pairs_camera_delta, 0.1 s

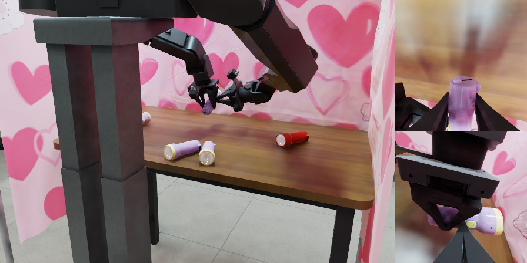R 75 -115 1231, -88 14 45, 26 -66 70, 0. L 41 -91 1228, 25 88 41, -90 5 43, 36. Camera 377, 0 -95 -30

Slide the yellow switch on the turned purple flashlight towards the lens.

R: position x=+1 y=-11 z=+11 rotation rx=+0.6 ry=+0.6 rz=+0.0 | L: position x=+2 y=+0 z=-2 rotation rx=-0.6 ry=+0.5 rz=-0.5 grip=-16
